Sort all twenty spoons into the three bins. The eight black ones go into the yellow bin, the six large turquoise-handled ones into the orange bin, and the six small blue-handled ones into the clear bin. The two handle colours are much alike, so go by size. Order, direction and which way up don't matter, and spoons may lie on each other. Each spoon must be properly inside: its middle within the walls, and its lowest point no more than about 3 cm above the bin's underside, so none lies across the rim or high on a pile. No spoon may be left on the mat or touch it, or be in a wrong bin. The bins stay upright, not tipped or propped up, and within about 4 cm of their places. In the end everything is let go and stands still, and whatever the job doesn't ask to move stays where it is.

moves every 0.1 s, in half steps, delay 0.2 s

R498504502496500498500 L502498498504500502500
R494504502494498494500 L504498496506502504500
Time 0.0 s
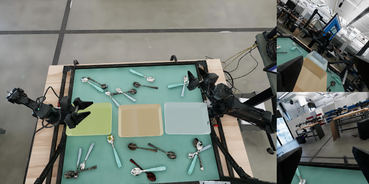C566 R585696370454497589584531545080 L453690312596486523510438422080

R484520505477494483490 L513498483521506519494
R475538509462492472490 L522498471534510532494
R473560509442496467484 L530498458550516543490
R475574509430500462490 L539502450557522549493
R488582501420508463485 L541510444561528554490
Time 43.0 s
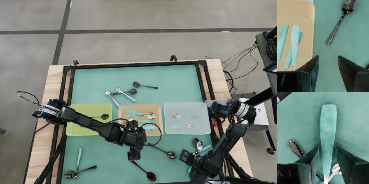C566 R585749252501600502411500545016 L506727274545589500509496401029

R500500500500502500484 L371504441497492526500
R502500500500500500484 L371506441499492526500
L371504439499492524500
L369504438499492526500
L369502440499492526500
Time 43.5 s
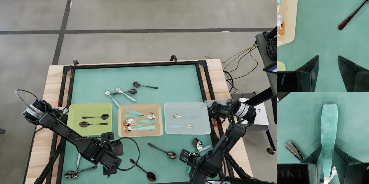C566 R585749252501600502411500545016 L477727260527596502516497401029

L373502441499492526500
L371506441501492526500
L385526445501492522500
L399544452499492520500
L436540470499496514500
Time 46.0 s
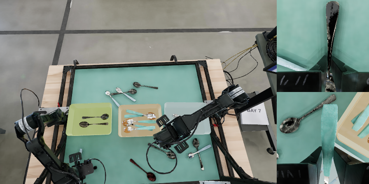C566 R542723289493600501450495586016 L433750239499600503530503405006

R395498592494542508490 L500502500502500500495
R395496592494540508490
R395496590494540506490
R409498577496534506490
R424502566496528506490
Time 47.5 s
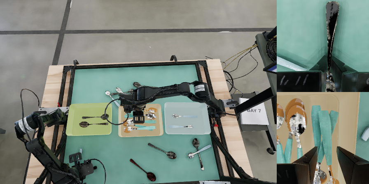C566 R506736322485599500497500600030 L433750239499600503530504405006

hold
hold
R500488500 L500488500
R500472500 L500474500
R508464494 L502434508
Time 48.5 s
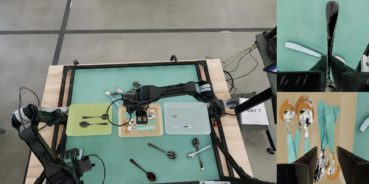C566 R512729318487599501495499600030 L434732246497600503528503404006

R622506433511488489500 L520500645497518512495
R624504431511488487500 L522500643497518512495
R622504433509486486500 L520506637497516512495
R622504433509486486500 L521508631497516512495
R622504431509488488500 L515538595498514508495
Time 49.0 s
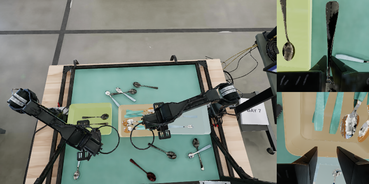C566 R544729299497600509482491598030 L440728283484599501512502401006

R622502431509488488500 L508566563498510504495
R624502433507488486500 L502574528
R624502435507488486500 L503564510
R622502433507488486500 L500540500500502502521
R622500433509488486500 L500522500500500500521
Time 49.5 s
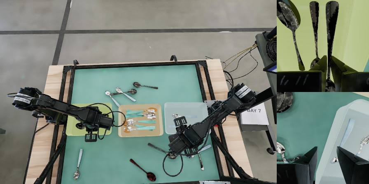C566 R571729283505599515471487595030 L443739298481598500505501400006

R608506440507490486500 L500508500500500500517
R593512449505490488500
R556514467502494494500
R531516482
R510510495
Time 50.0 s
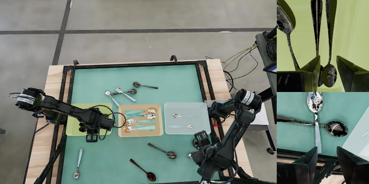C566 R599731268514597522460485591030 L442744298480598500505501400025

R504504500
hold
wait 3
R502510502500498498496 L500488500500500500505
R502520504 L500474500500500500505
R504538506500494500500 L508440492500502498500
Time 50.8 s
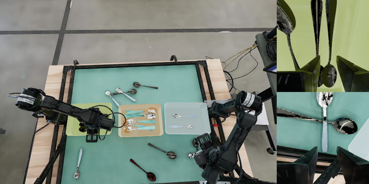C566 R600733267514597522461485591029 L443743298480598500505501400027

R506552508500494500500 L517412487498504496500
R506554508 L548424463495514490500
R504548508 L573452444491522485500
R502536504 L599478423489530479500
R502524504 L609492416487532477500
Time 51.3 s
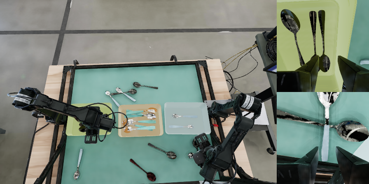C566 R601743269514597522458485589027 L449729293484599499499499400030

R502516502 L613496412489534475500
R502512504 L613496412490532473500
R502508502 L613494412491532473500
R500508502 L611496412493532474500
R500506500500500500473 L611498414495534474500
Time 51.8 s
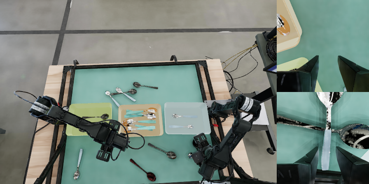C566 R601748270514597522458485589027 L479727269504599490468492406030

R500504500500500500473 L613500412496534472500
R500502502502498500485 L601518424497528474500
R500500502502498500489 L586534435499524478500
R500500500500500500489 L552532459499516486500
R500502500500500500489 L527520478498508494500
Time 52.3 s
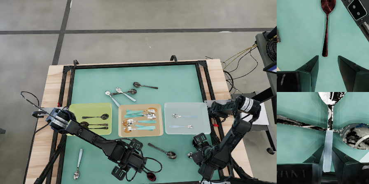C566 R601749270514596523457485589012 L505732249522596483444498417030

L510506495
L504502498
hold
hold
R496488506 L502508500
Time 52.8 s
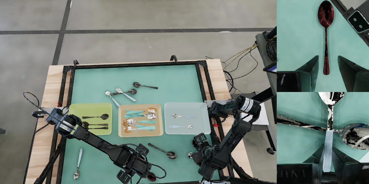C566 R601749270514596523457485589012 L508735246524595482441499420030

R491476510 L502516496
R483440515500502500490 L504536496
R479410521498504502490 L508550494
R470404542494514502490 L508554494
R462412564492522502490 L508546494
R449448587490532501490 L508532494
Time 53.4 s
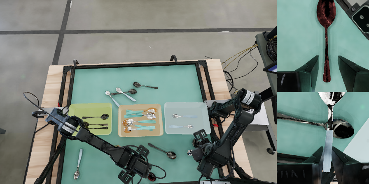C566 R597734275514597521461486591012 L509744245524595482440499420030

R440478601488536501490 L504524496
R438516607488540501490 L502516498
R438538607488538501490 L500512500
R451564587490532499490 L502508498502500500470
R460580568492524500490 L502508500502500500470
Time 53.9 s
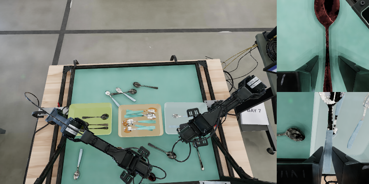C566 R583730300518598507492495600012 L510749244524595482440499420030

R478574535496514498490 L500504500500500500482
R491558516 L498504500500500500494
R498534502498500500515 L500504500500500500494
R500518500498500500515 L500502502500500500494
R498506500500500500512 L498504502
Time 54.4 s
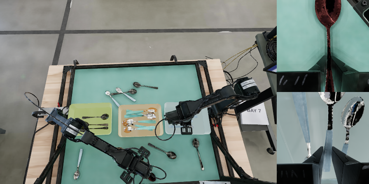C566 R578745309519598501503499600012 L511750244525595482441500420007

hold
hold
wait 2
R500486498 L498490502
R500474500 L500474500
R494442508500500502500 L498436504
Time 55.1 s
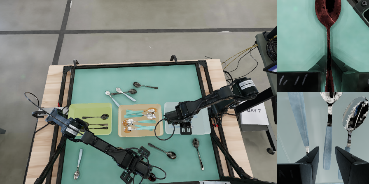C566 R578746309519598500503499600025 L511750244525595482441500420007

R487414513500502504500 L494400506500498500494
R462422538501502512500 L468386528500488502494
R442446563503504516500 L445392553500480504494
R419472588503506522500 L417434577500470508494
R408488597503506524500 L403466591500466508494
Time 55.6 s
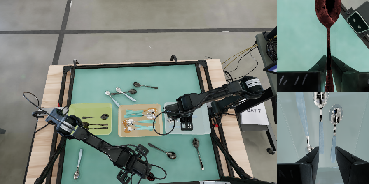C566 R573731314515599500505499600025 L506731247523596483444499417007

R404498603505506526500 L392492598501462510494
R404498601505508526500 L392500598502462508494
R404496601503508526506 L394500598500462506494
R404494601503508526506 L394500598500462506494
R406494601503506526500 L394502596502462506494
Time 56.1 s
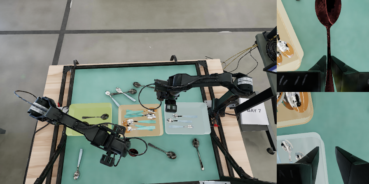C566 R548729341491600503512498599027 L479724273520598492475497403007

R406494601501506526500 L392502596502462506494
R415504587501506524500 L392500598502462504494
R428514576501506520500 L394500598504462504494
R455520546499504512500 L394516596504462504494
R477516525500500506500 L394532596504462502494
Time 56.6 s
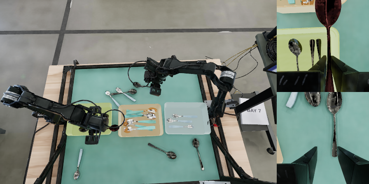C566 R526731364471596505518500598030 L452724298516599500508498400007

R494508508 L411560579504468502494
R498502502 L430580564502476500494
L460576536500486500494
L483562517500494498494
L498536504502500498520
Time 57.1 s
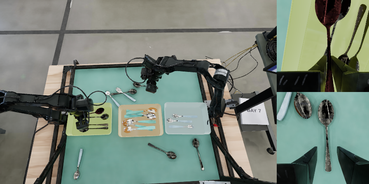C566 R523733367469595505518501598030 L431738316513599506531501405007

L500518502502500500520
L504504500500500498516
hold
hold
hold
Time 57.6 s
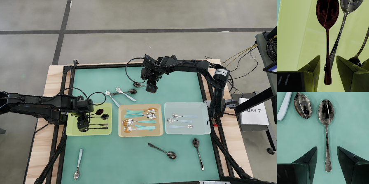C566 R523733367469595505518501598030 L431743316513599506532501405025

hold
R496508504 L500486500500500500505
R494518506500496500500 L500472500500500500505
R488536507500492500500 L502434492500508502500
R483550509500492500500 L499410482500516506500
R486554507 L503428450495542514500
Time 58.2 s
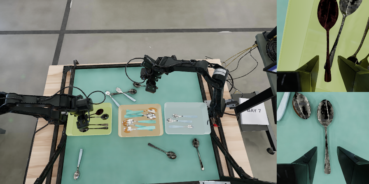C566 R523735368469595505517501599030 L431739316514599506532501405029

R490548501 L498462426493566522500
R492534500 L501484406489584523500
R494524500 L500494400485590523500
R496516500 L502498394479594521500
R498512500 L502498396475592519500
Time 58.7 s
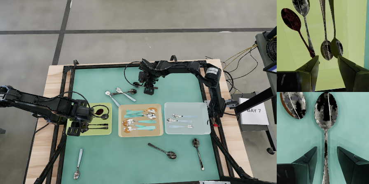C566 R520746369468595503514501599030 L431727297496600495475494403030

R498508500500500500469 L502498394469592514500
R498508500500500500469 L500498394465590514500
R500506500500500500481 L502496396459588510500
L502496396456588505500
R502504498 L503510406458578502500
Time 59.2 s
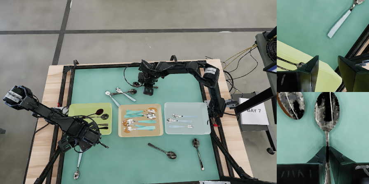C566 R519748369468595504514501599004 L431727271472594480418466455030

L501524416460568502500
L501526448474540501500
L502520470486520501500
L503510490494506500500
L500502496
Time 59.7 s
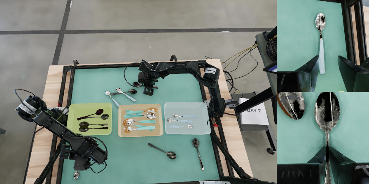C566 R519748369468595504514501599004 L431731254458586471409458508030

hold
hold
hold
R498488500 L500508496
R500476500 L497518490500502500500
R498436500 L491540483500504502500
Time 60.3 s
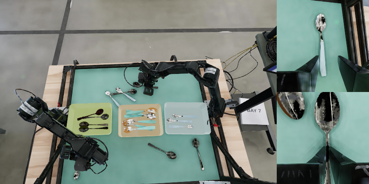C566 R519748369468595504514501599004 L431732253457586470410458510030

R494404500502498504496 L487554479500504502500
R473386484503498512496 L485554483
R456386469503496518496 L485548487
R425388442502494528496 L488534491
R406396425502494534496 L490526493
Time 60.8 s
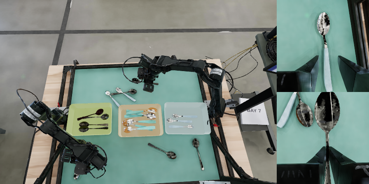C566 R515727366463593504512501599004 L428743249457585471410458512030

R393432412500492534496 L494516496
R389460410500492532496 L496512498
R389482412500492530496 L498510498
R389488412498492528496 L498510498
R389486412498494530496 L498508500502500500471
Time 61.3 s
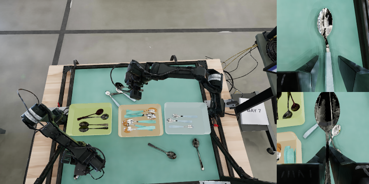C566 R492714348442582502506502600004 L426748249456585472410458512030

R391486410500494528496 L498508500502502500471
R391486410502494528496 L498506500500502500482
R391486412502492528496 L502500500500500500492
R397486416500494528496 L502502502500500500492
R400486420500494528496 L502502498500500498492
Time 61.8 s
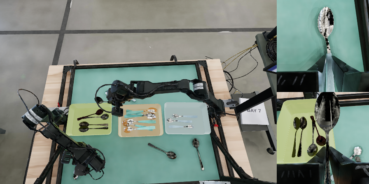C566 R465713325425566498499502600004 L425749248456585472410457512009

R427508442501496518496
R452532461502498508496
R477560483500500498496
R490576493500500494496
R498568498
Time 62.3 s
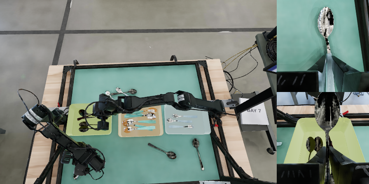C566 R446720310417556496496500600004 L425749248456585472410457512009

R500556502500500496496
R498528502500500498522
R498510502500500498522
R498498498500500500517
R498492498
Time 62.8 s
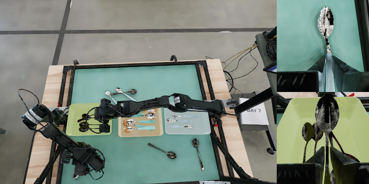C566 R446733310420559496496500600023 L425749248456585472410457512009

R498494498
R498492500
R498492500
R498492500
hold
hold
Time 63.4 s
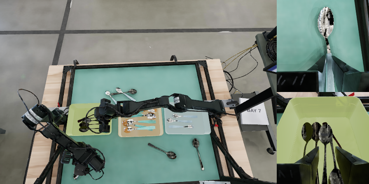C566 R446733310420559496496500600025 L425749248456585472410457512009

hold
R514486501
R526474503
R534464496500502498500 L502488500
R537456486498502494500 L502476500
R566474470495506488500 L506440502498498498492
R593498457493510482500 L506408506
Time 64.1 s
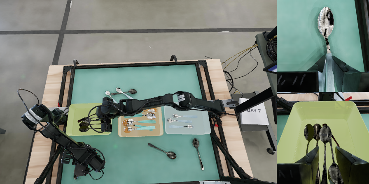C566 R451727310420559497496501600025 L426748248457586472410458512009

R611512448493514478500 L529392526501488490492
R619510447493514476500 L548390545503480482492
R623508445493516476500 L578414571509468476492
R621510445495516476500 L597440588514460473492
R623508445495516476500 L609470594518456473492
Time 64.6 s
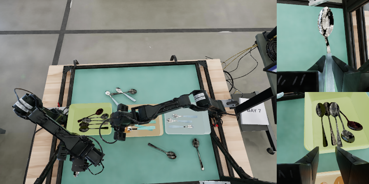C566 R475724298430572501507506600025 L433725254467589469406466502009

R623508445495518476500 L613490591518458473492
R623508447495518476500 L613498587513456475492
R623508445497518478500 L615498585511456475492
R623508445497518478506 L618498581507456474492
R623506447499520478506 L618496579505456474492
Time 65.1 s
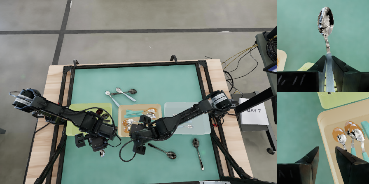C566 R506725284447584507523506597025 L461719276499597475407490465009

R621510445499520478500 L620496575501456474492
R621510447499520478500 L624496571500456472492
R607530454501516480500 L624494567496458472492
R592542461501514484500 L626494565494458472492
R557538477501510490500 L629492559492460469492
